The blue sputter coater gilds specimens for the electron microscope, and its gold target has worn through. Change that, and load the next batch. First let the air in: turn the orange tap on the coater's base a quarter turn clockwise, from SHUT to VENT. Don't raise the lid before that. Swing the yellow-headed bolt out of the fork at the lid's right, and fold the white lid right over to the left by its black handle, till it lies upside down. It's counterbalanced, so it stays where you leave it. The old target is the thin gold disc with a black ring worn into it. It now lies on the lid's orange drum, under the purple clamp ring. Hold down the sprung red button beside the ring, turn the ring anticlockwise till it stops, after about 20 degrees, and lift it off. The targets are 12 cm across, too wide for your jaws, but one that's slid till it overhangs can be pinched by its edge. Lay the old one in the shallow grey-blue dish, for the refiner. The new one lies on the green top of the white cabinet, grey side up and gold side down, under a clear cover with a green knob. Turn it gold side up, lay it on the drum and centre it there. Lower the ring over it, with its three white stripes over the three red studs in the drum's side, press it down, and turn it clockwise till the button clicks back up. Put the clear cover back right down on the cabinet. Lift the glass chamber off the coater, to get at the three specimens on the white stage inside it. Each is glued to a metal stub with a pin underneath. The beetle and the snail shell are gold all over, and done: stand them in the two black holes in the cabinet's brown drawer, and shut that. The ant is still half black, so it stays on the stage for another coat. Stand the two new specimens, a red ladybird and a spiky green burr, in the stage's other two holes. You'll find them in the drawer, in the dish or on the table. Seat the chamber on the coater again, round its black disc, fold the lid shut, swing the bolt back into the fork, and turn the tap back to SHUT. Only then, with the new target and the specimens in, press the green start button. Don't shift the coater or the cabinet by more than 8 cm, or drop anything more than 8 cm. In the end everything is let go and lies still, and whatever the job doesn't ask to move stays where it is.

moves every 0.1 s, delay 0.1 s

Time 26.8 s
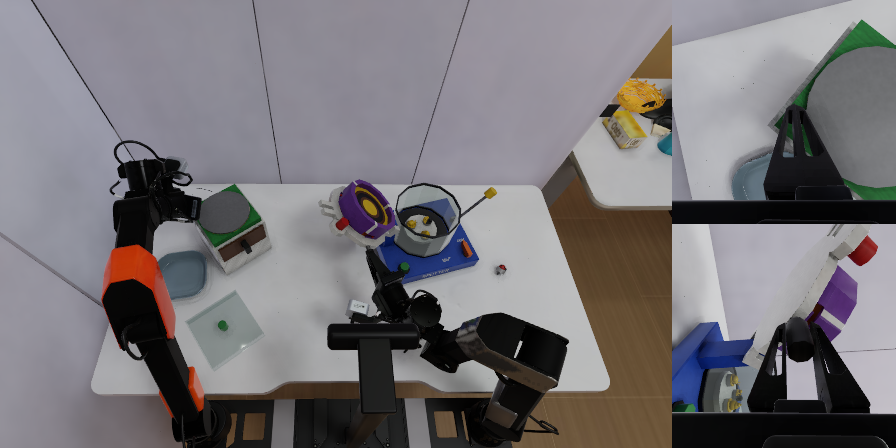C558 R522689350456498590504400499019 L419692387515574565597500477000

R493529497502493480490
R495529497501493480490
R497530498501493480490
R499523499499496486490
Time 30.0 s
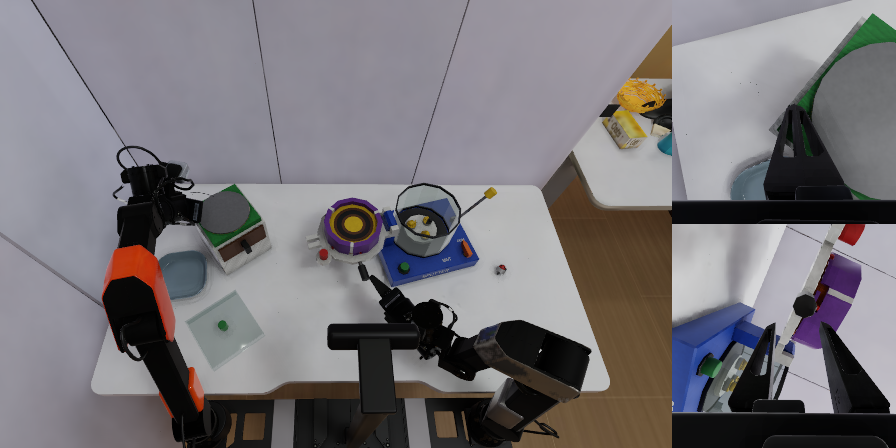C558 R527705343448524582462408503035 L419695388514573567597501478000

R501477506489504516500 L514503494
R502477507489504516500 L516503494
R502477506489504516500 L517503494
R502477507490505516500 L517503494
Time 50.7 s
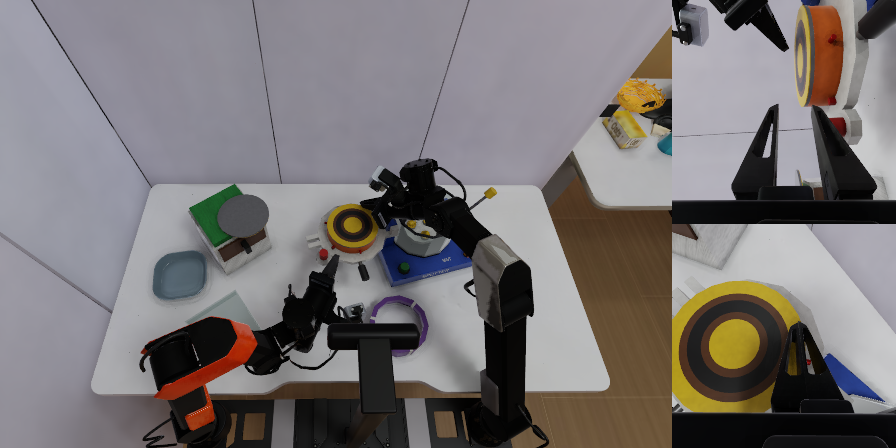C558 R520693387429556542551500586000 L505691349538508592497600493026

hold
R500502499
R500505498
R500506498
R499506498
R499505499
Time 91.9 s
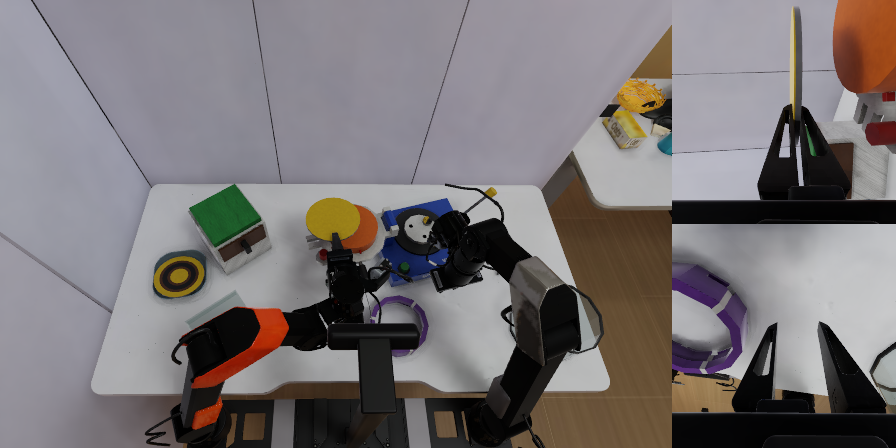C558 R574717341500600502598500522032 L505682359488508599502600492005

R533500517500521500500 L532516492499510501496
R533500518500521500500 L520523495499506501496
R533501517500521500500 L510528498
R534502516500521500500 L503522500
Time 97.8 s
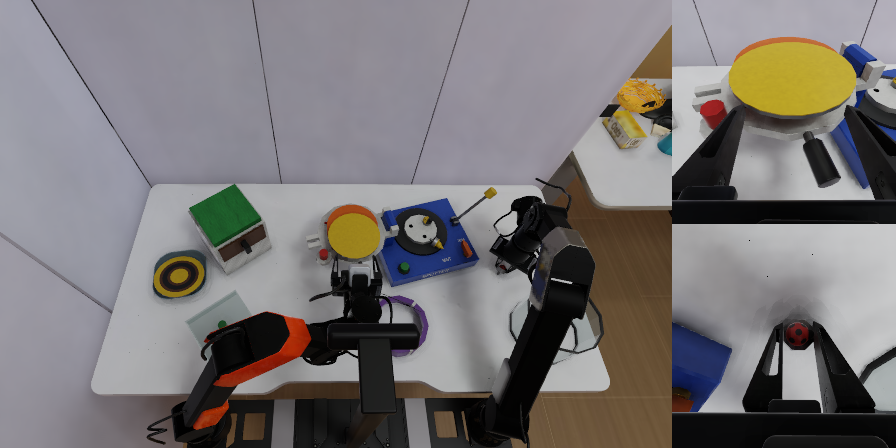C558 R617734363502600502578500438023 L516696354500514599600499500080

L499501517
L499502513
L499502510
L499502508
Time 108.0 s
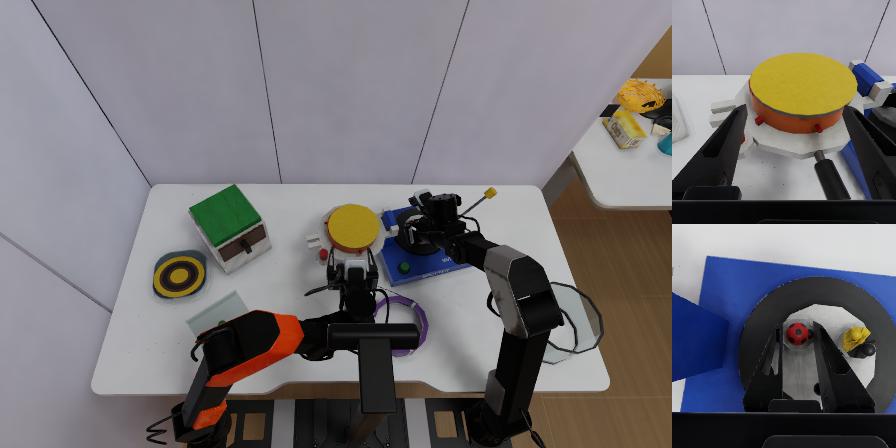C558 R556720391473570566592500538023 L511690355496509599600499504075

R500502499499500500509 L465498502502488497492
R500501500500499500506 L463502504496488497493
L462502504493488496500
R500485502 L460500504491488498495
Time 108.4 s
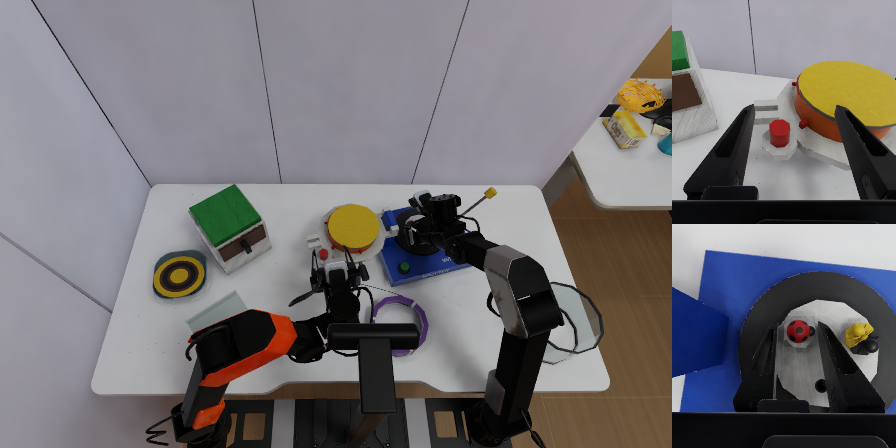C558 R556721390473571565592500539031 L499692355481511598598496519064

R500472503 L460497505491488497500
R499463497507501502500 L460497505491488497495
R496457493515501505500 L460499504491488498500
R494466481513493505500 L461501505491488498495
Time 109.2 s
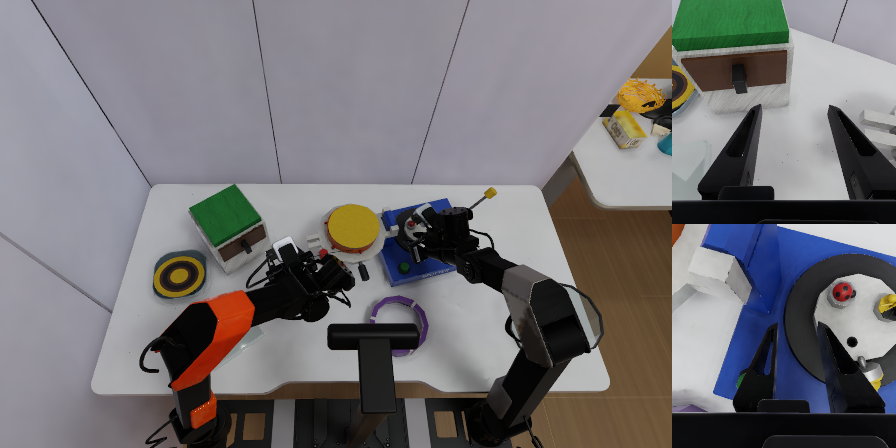C558 R552715374456568559582503557031 L470697357456540580587497549052

R497489474506484503500 L465514506485492493494
R497490474506485503500 L465514506486492492490
R496490474506485503500 L464514506486492492493
R496491475506484502500 L476507505492495496500
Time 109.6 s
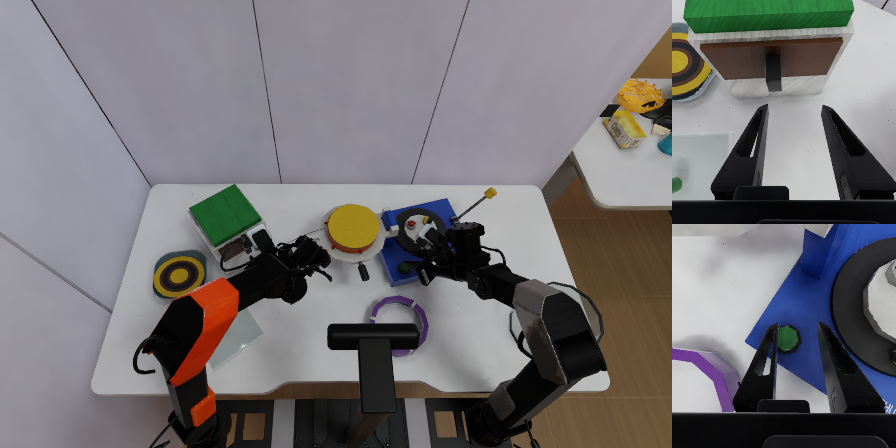C558 R550716360440566546564505576031 L458704358454561565582500557041

R497492475506484502500 L488500503499497499500
R496493474508488507500 L498499501
R496493477511492511500
R499493487510496508500
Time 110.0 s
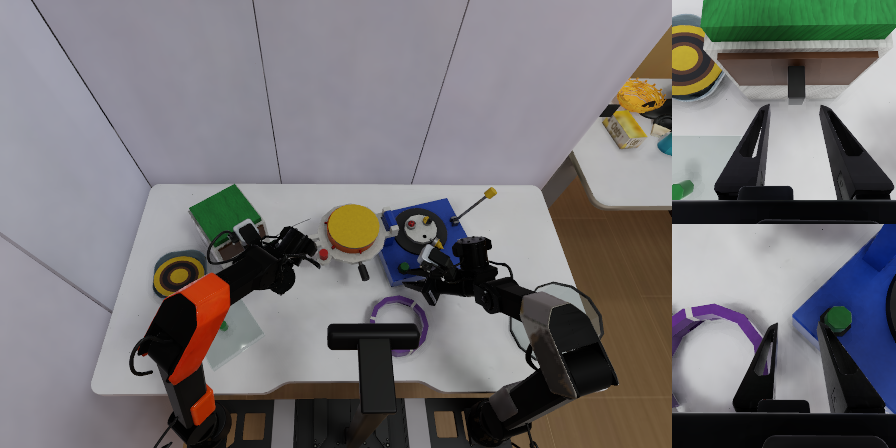C558 R547717347427560534546506589031 L453705359453564561579500561040

R500494491509497507500
R498491492510496508500
R499493492509497507500
R499492495509498506500
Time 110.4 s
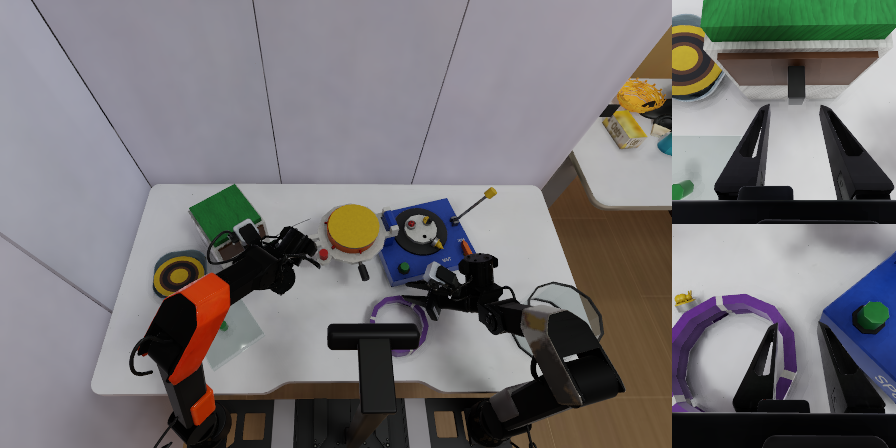C558 R546718340419550531539506592031 L453705359453564561579500561040

R500491497508499504500
R501493502507500502500
R501495506506500502500
R501497507506501502500
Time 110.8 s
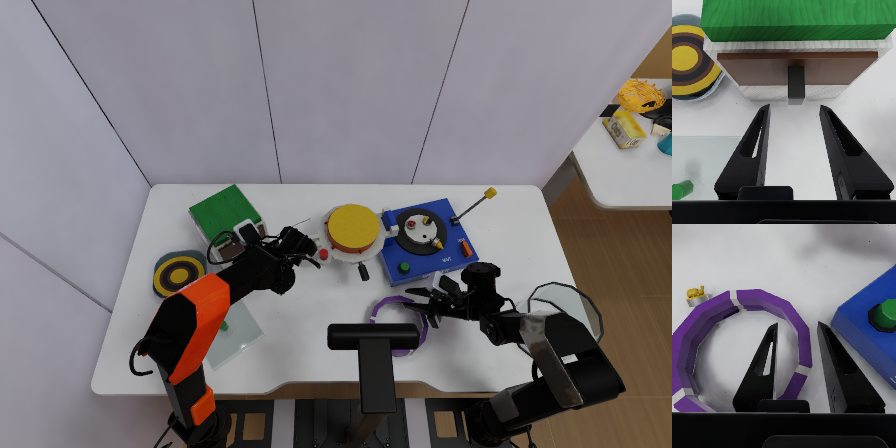C558 R546719337416546531537504593031 L453705359453564561579500561040

R501499507505501501500
R501497507505501500500
R501493508506501501500
R500490508506501501500
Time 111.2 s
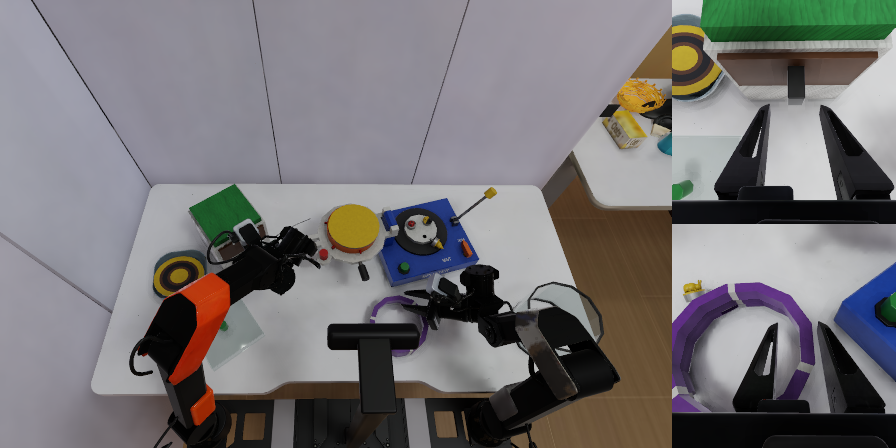C558 R546722336416545530536505593031 L453705359453564561579500561040

R501490508506501501500
R501490508506501501500
R501490508506501501500
R500492506504501500500
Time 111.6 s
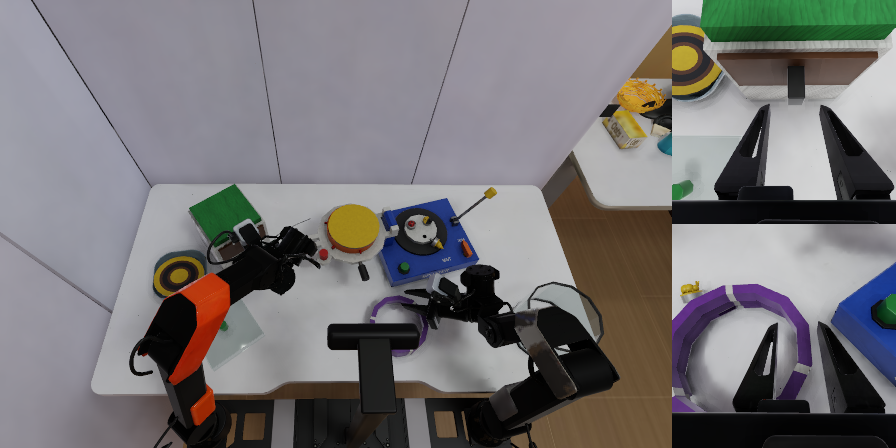C558 R546721337416544532537503593031 L453705359453564561579500561040

R500495504
R500496503
R500498502
hold
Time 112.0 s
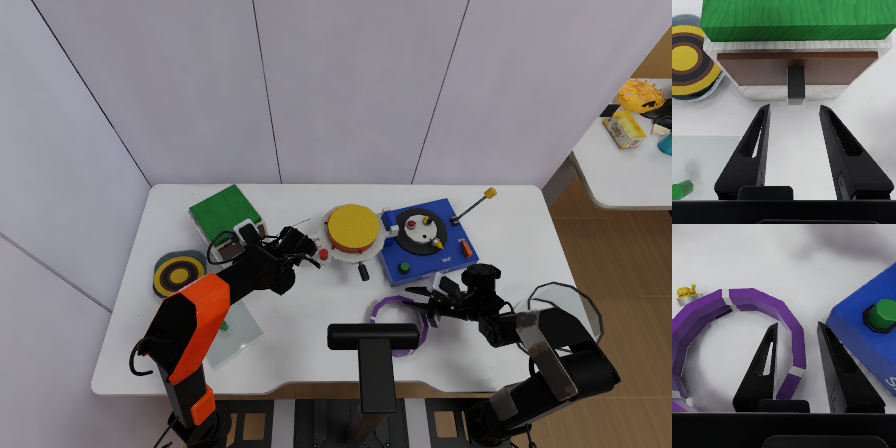C558 R546720338416544533537501593031 L453705359453564561579500561040

hold
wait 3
R500506501500498501495 L496504505500500500495
R499512501500495501495 L493508510500500499495
R500515500499497500500 L491510510499499499495
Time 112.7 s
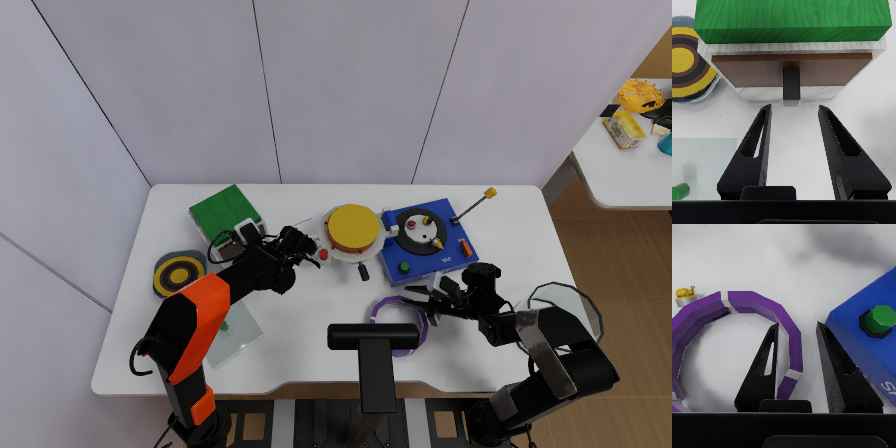C558 R546720339415542532535499594029 L453705361454564562580499560037

R500513500 L491509510
R500511499 L492508508
R500510498 L493507507
R501508497 L495505504
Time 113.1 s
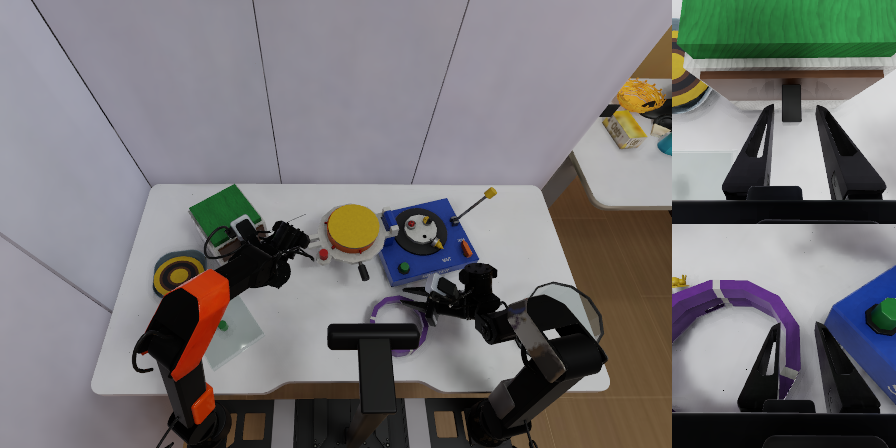C558 R546724340415542531534499594027 L450708364455564562580499560034

R501504498 L497503501
R500502499499500500472 L499502500499500501467
R500502498499500500472 L499501500500500500467
R500502498499500501486 L500501500500500500482
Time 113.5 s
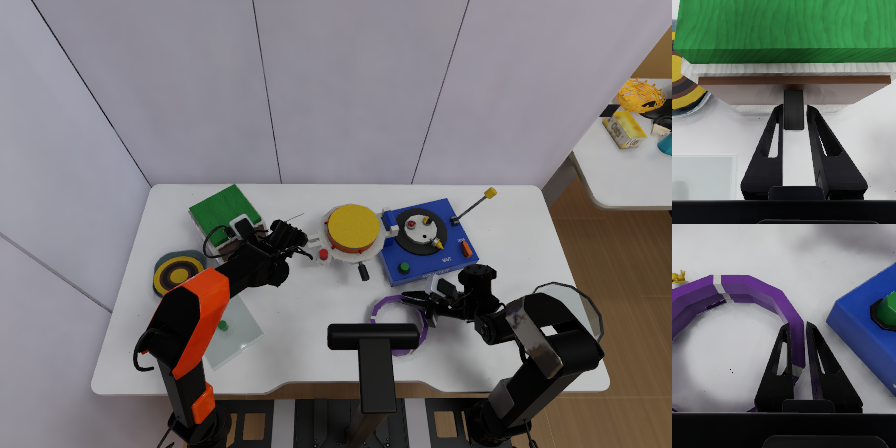C558 R546725339415542531534500594012 L449709365454564561580500561017

R500502499499500501489 L501501501500501499487
R500502499499500500489 L501501501500501499487
R500502499499500500489 L501501501500500500487
R500489499 L505501496
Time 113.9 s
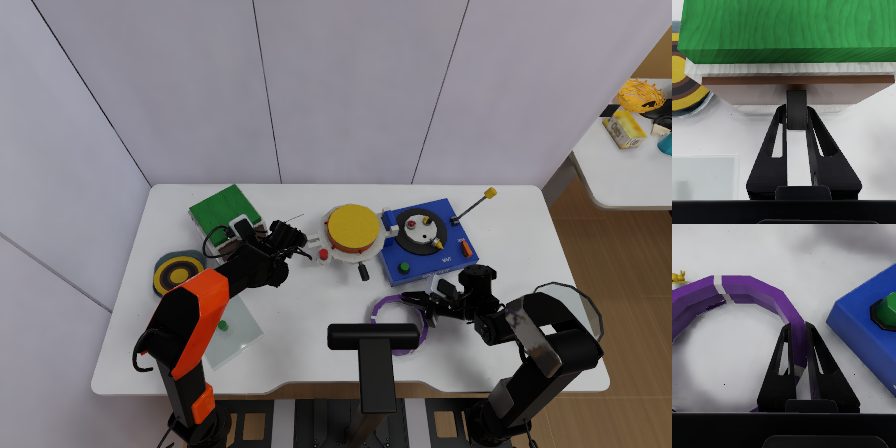C558 R546725339415542531534499594011 L449709365454564561580500560014

R500477499 L508501491
R499466503 L512501483
R497457510504500501490 L517501477
R497463509503500501490 L515500480
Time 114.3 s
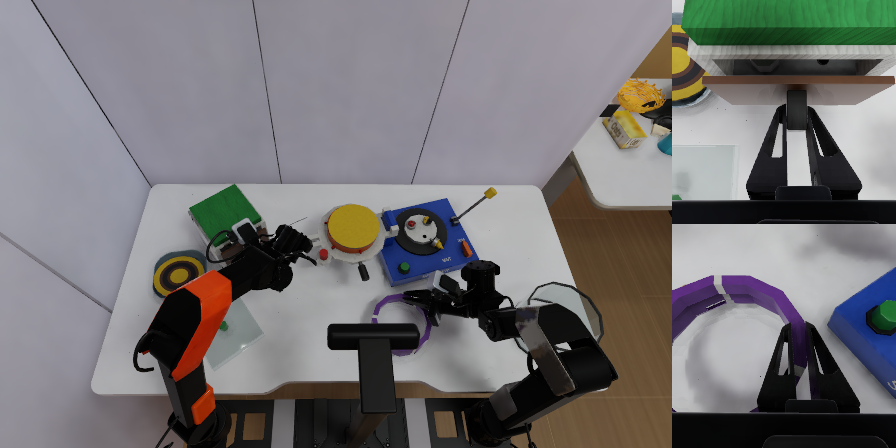C558 R546719339415544529534503594011 L452709361453564561579499561014

R496464509 L514501481
R495462509 L514501480
R494457510503501501490 L515500479
R494456511503501501490 L512500484
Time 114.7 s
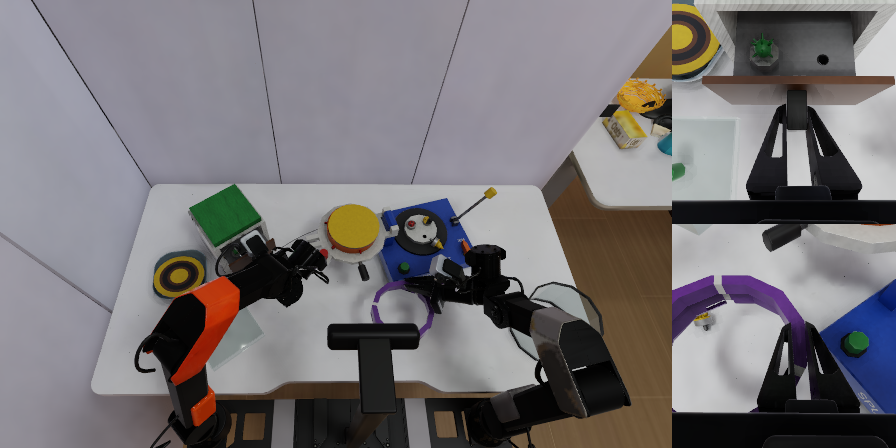C558 R545706342415544530535503594011 L457709354453564561579499561014

R494456510 L509501488
R495457510 L507501490
R491459513503501501490 L504501493
R486462516503502501490 L502501496
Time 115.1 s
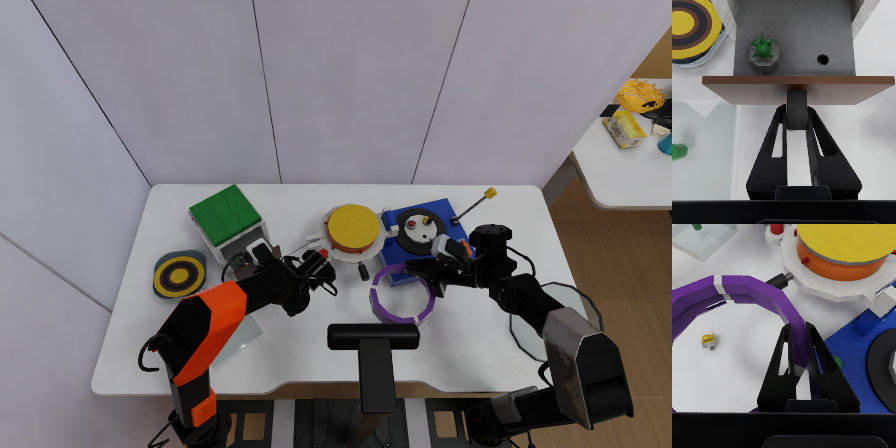C558 R543692346416544531536502593011 L460709350453564561579499561014

R488474511 L501501498
R488484517 L501501498
R486490525500501500490 L501500498
R482490533 L501500498
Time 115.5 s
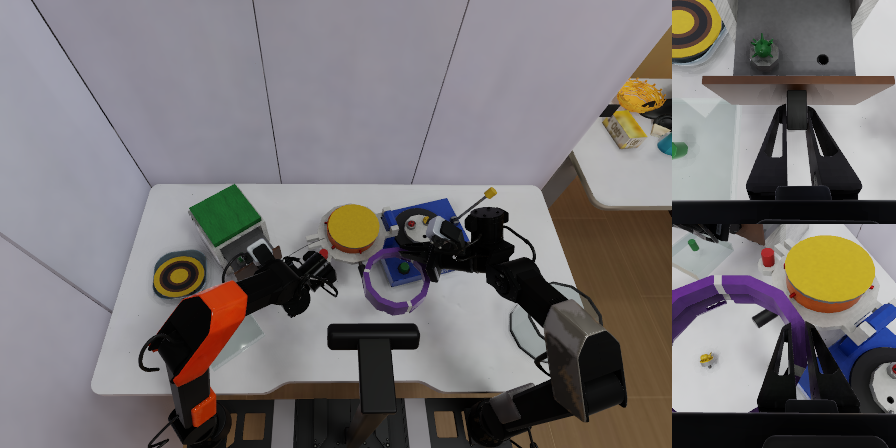C558 R538684352416543533537501593011 L461709350453564561579499561014

R481489532
R482488532
R482488532502501501490
R482488533
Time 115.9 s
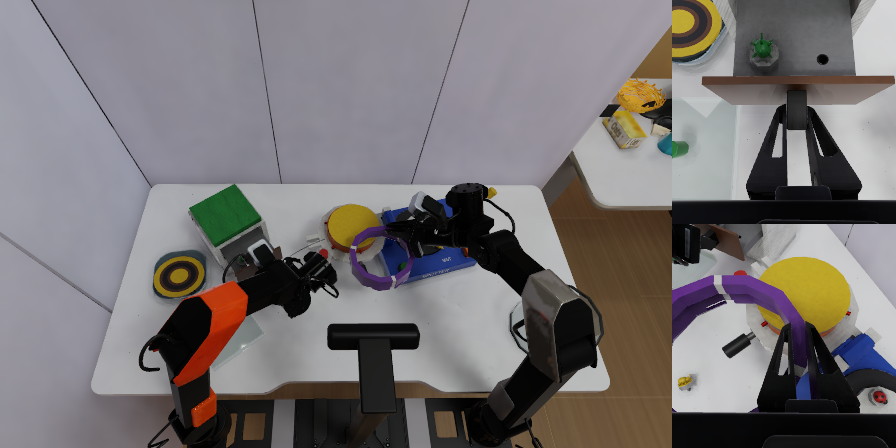C558 R531683365417544534538501592011 L461709349453564561579500561014

R482488532
R482488532
R483488531
R488489520
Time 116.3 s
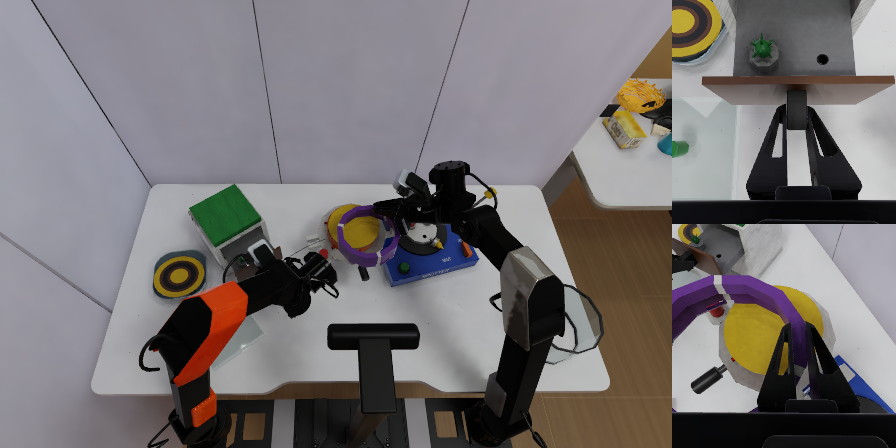C558 R525681377417545534539501592011 L461709349453564561579500561014

R490490516
R491489515501501501490
R490490516
R492491513
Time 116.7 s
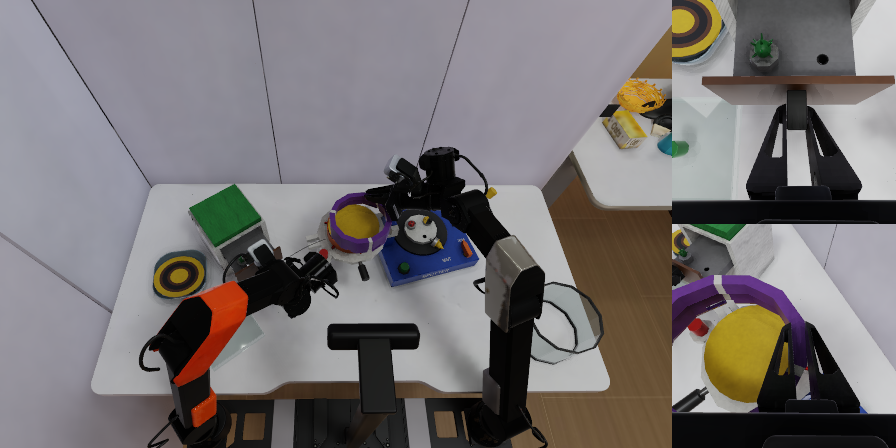C558 R521679385417544535539501592011 L461709349453564561579500561014

R494491507
R496495504
R497498503
R497500503
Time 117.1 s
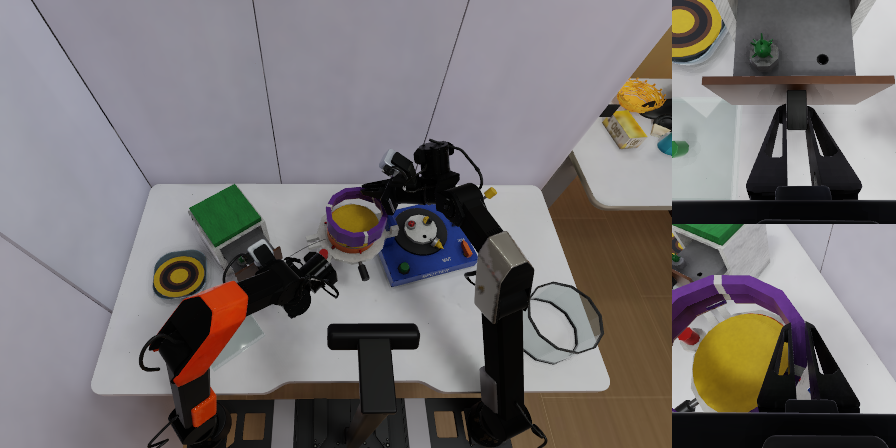C558 R519679388417544535539501592011 L461709349453564561579500561014

R497502503
R498502503
R497502502
R498499501
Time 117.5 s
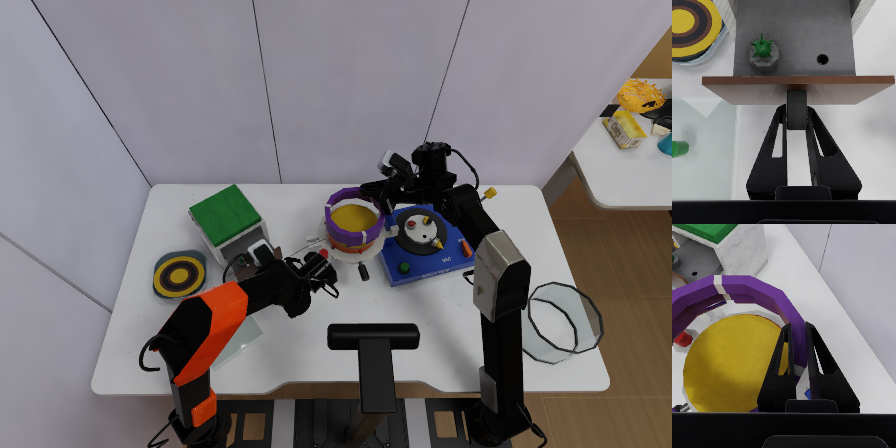C558 R518681389417544535539501592011 L461709349453564561579500561014

R499497500
R499495500
R499494500
R499494500
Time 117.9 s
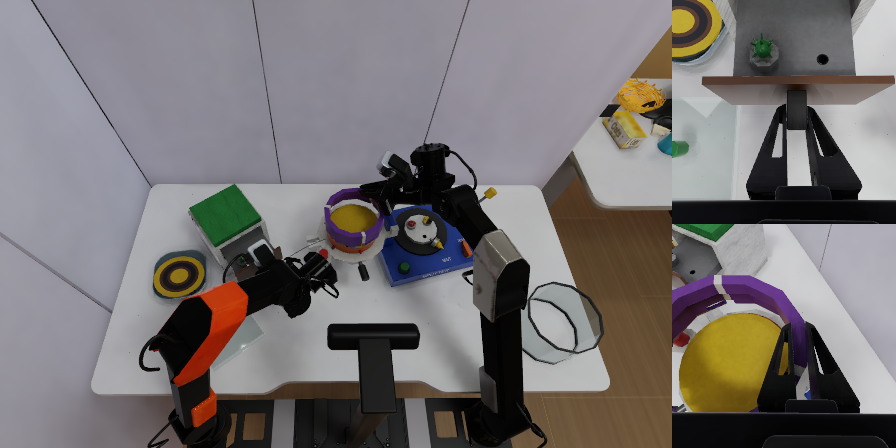C558 R518682389417544535539501592011 L461709349453564561579500561014

R499495499
R499495499
R500496499
R500497500
hold
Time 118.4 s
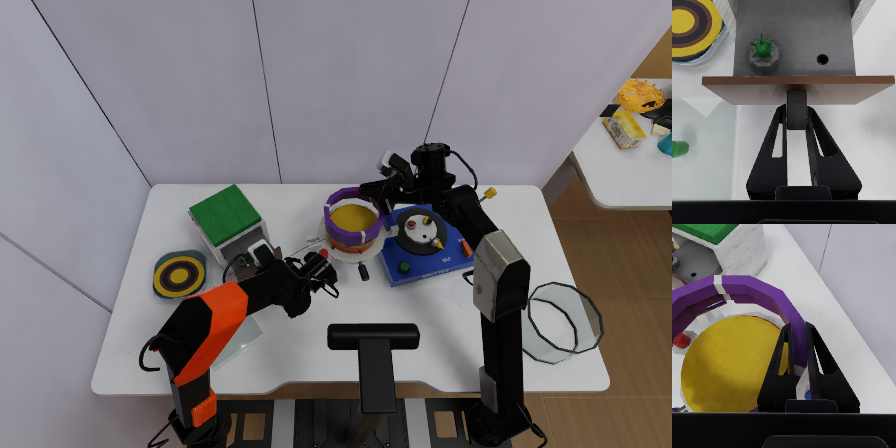C558 R518681389417543535539500592011 L461709349453564561579500561014

hold
hold
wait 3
R502503499501501501490 L500500500500500499515
R504505499 L500500500500500499515
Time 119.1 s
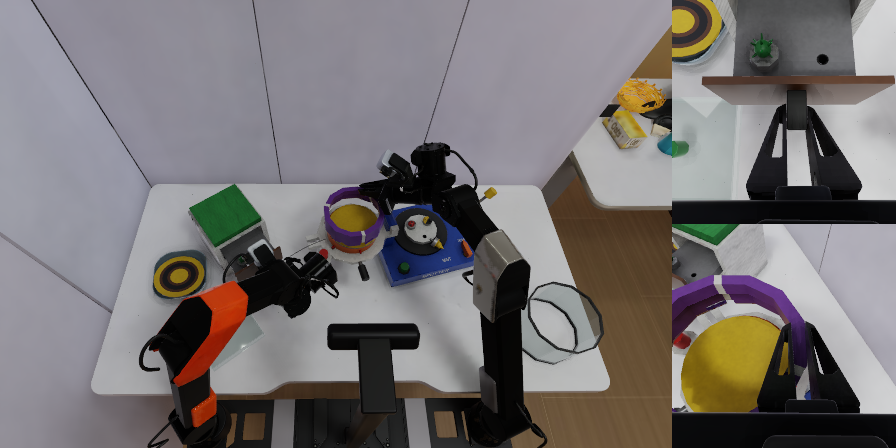C558 R518681389417543536540500592011 L461709349453564561579500561015

R504505498 L499500500500500500512
R502503500
L501486498
L503473495
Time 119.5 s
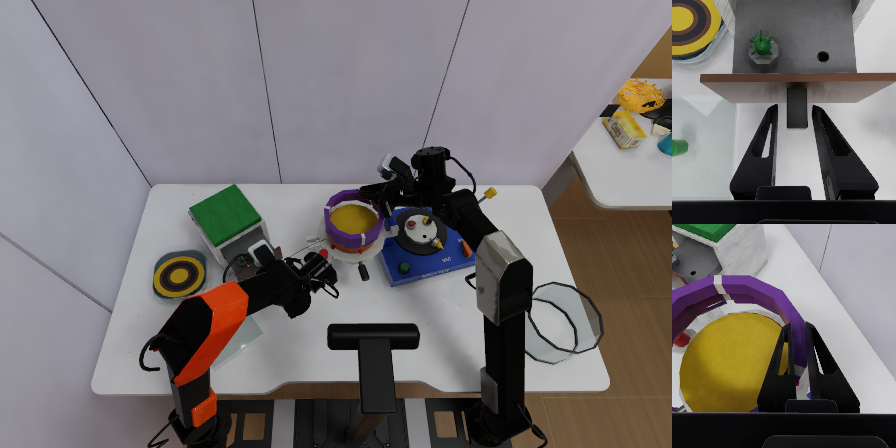C558 R518683389417543536540501592011 L461709349453565560579501561028

L503473497495503496500
L501479500489506493500
L496482502487505490500
L492482505488504490500
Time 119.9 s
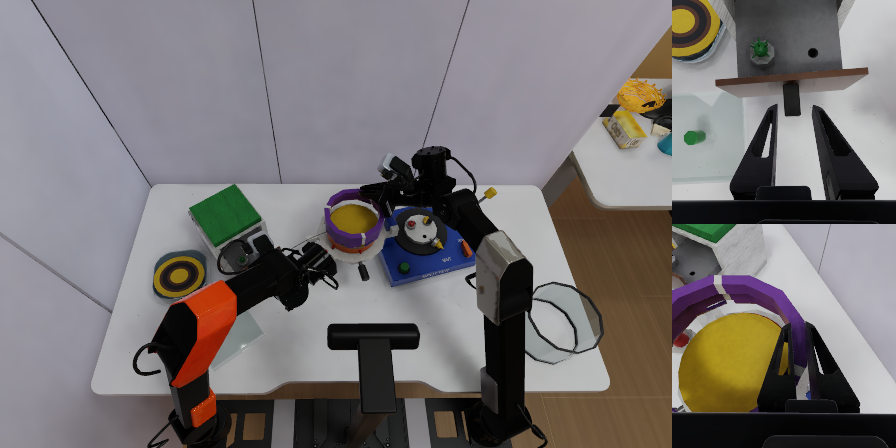C558 R518683389417542536540500592011 L463702347462574555584503555028

L486486508488504491506
L481489511487504491506
L476493513487504492500
L475495514488503492500
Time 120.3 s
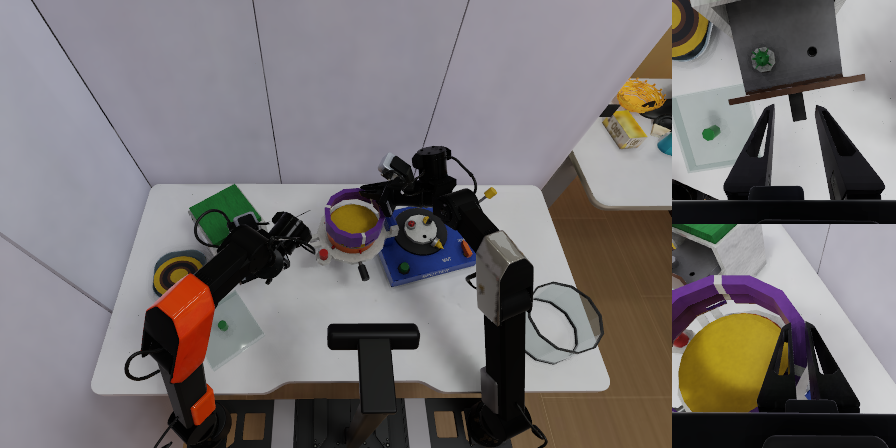C558 R519682389417542536540500592011 L460697349478588541590502544033

L482498510492500496500
L483499510493500497500
L486500508491503496500
L484500509492502496500
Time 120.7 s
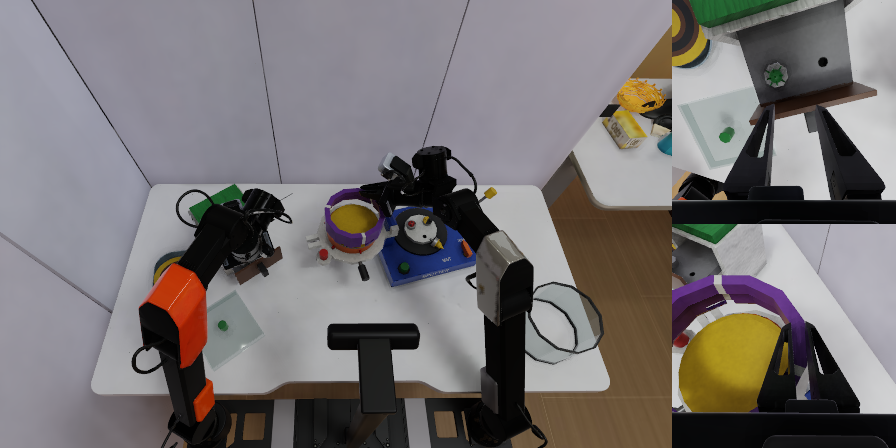C558 R519682389417542536540500592011 L454696352487595530592500539033

L488501507494501497500
L492504505
L496507502
L498508500
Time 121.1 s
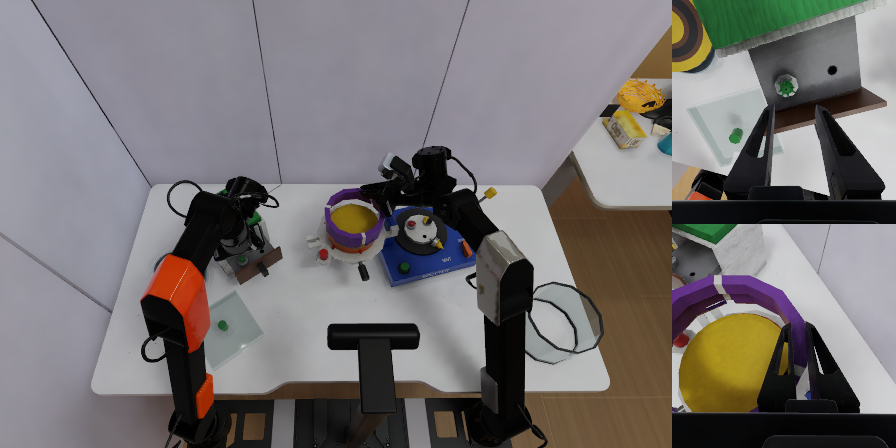C558 R519682389417542536540500592011 L451697354491597524593500537033

L498507499
L498505499
L498503500
hold
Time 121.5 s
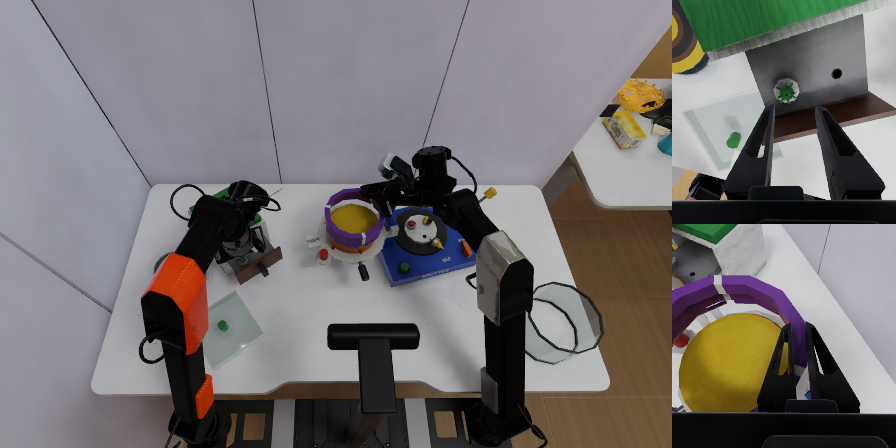C558 R519682389417542536540500592011 L451700354491597523593500537033

L499498500
L499498500
L498498500
hold
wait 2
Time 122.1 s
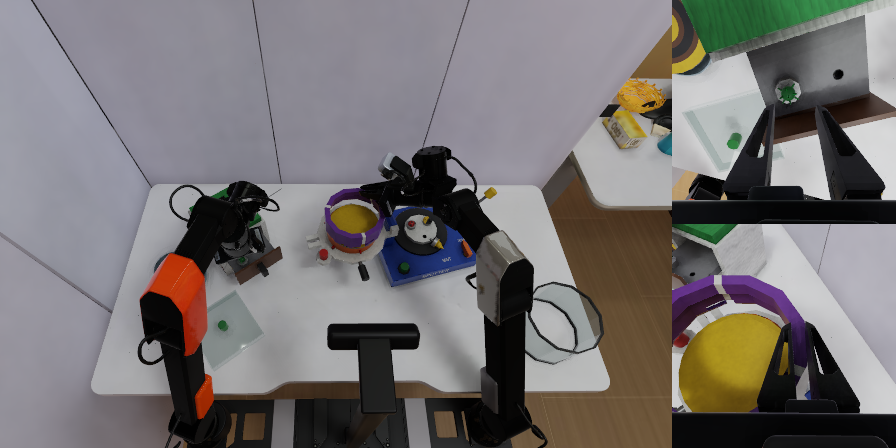C558 R519682389417542536540500592011 L450700354491597523593500537033

hold
R500501500501501500490
R501502501
R501505500
R500507501
R501507501
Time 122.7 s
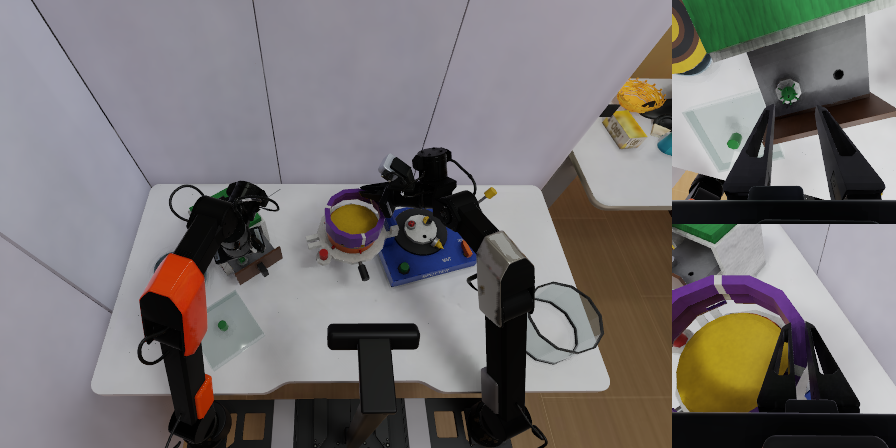C558 R519683389417541537540499592011 L450700354491597523593500537033

R501507500
R501507500
R501506501
R501507501
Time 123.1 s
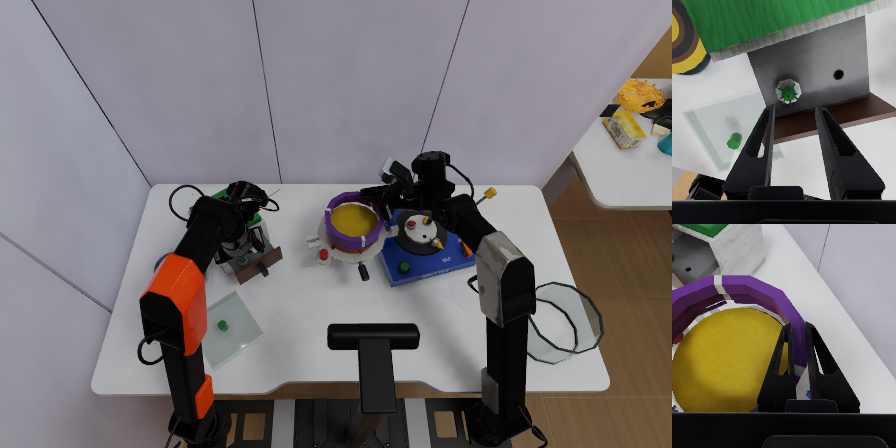C558 R519686389417542537540499592011 L450700354491597523593500537033

R500508501
R500508501
R500507501
R500509500
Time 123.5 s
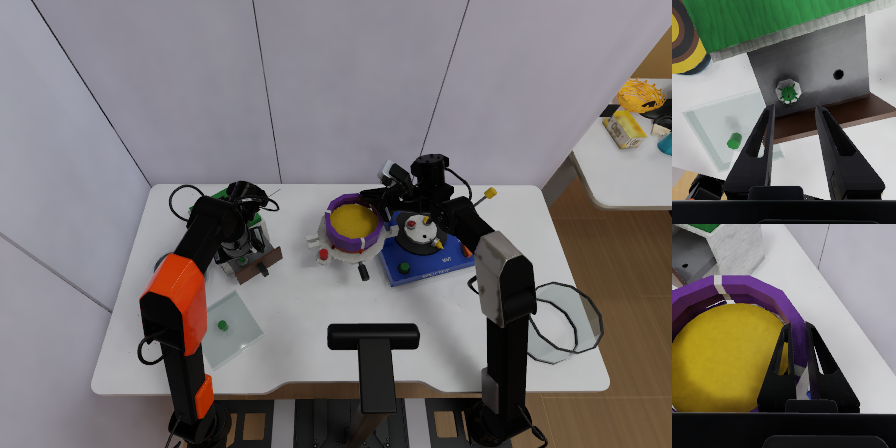C558 R519688389417541537540499592011 L450700354491597523593500537033

R501509500
R501511500
R501512500
R501512500
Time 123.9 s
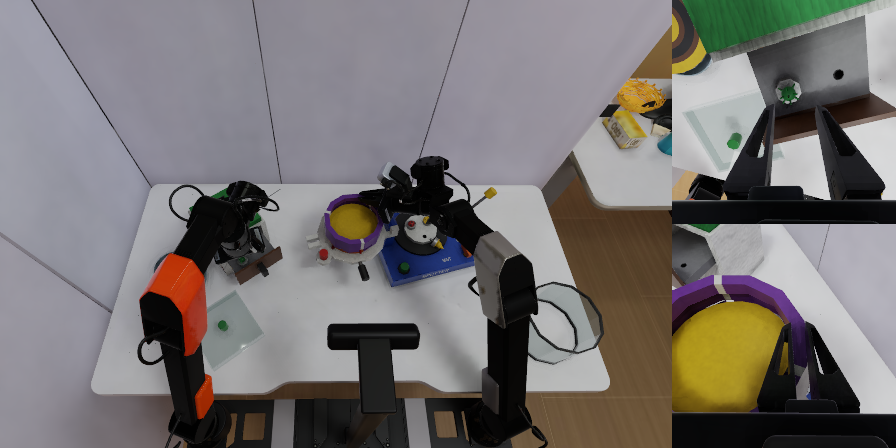C558 R518689389416540537540498592011 L450700354491597523593500537033

R501512500
R501512500499501498490
R501510500
R501510500500500497490
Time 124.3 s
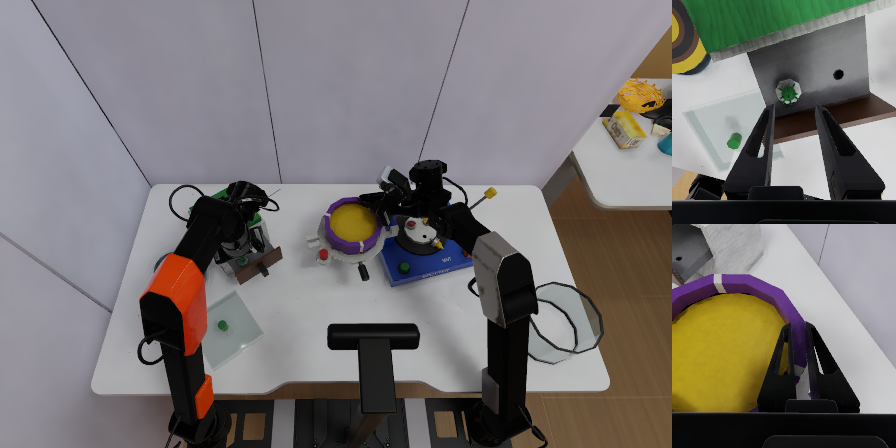C558 R518692389417541538541498591011 L450700354491597523593500537033

R501512500501500497490
R501512500499501497490
R501514500499501496490
R501516500499501496490
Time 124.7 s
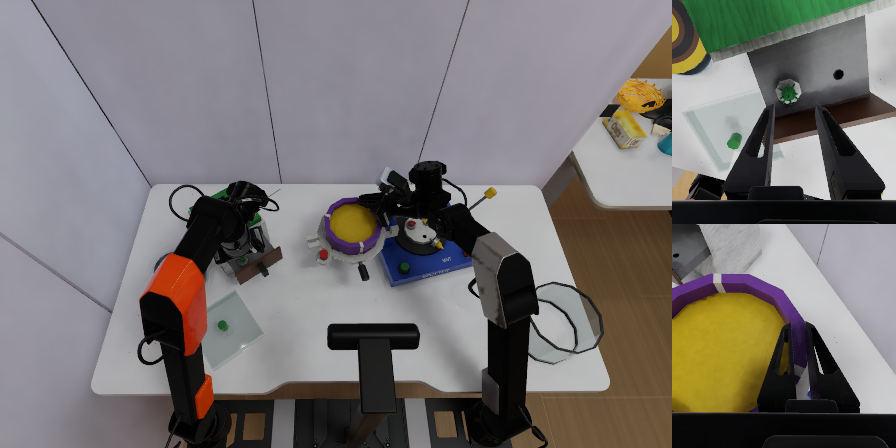C558 R518692389417541539540495591011 L450700354491597523593500537033

R502516500499501496490
R501515500498500497490
R501514500498500497490
R501514500498500497490
